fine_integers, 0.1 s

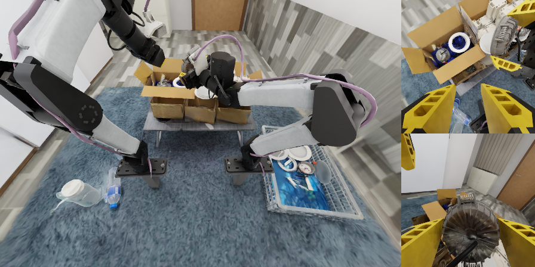R 304 10 528, 84 54 -4, 52 -78 36, 86. L 265 140 570, 47 -30 -83, -59 -81 -5, 42. Camera -248 -3 799, 61 -3 -79, -3 -100 2
30434,1002,52755,-19267,-9829,-20732,8646,26493,14026,57050,27288,-9120,8552,4172

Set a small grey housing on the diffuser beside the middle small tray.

30561,-869,51736,-22385,-8587,-18561,7913,25501,17876,55589,28402,-6211,8666,4204
